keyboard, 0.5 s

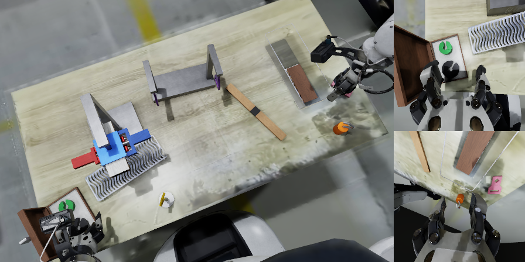R 400 787 331, -17 97 -16, 67 24 71, 57. L -313 838 -30, -30 73 61, 93 8 37, 82. Camera 908, 0 96 26, 100 0 0

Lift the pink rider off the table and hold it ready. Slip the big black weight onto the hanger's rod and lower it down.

R> d49 f18 w21 i7 q5 l1 z5 L> a3 f1 s17 i2 q7 l1 x5
